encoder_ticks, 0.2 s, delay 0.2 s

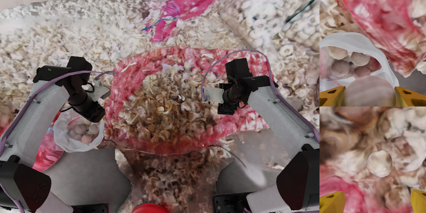R joints 4 106 79 -50 2 -77, 391 -276 133, 23 -3 -97, 96 -15 23, 64. L joints -11 114 100 -79 1 26, 359 231 169, -6 0 -100, -60 -80 4, 44. Camera 143 -4 789, 34 -2 -94, -7 -100 0
2097,3254,2946,1480,2075,1175,64,1922,3347,3187,1145,2054,2343,44

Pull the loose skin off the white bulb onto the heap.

2097,3254,2946,1480,2075,1175,64,2000,3247,3063,1190,2010,2569,0
